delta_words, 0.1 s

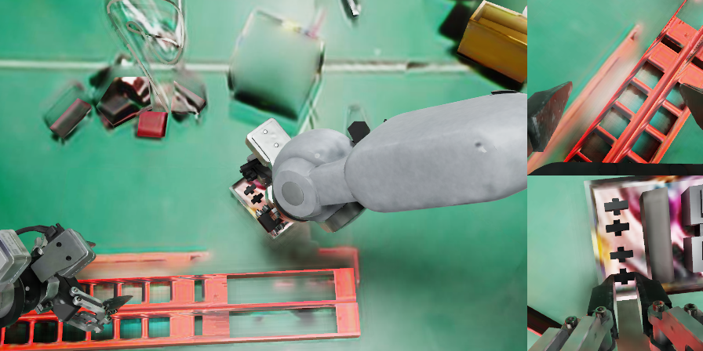R 20 957 316, -13 98 16, 76 0 65, 18. L -200 875 214, 45 82 34, 62 -1 -79, 88. Camera 991, 0 93 37, 100 0 0

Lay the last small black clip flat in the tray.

R down 4 near 1 tipaway 0 close 18 L right 0 tipaway 0 open 1
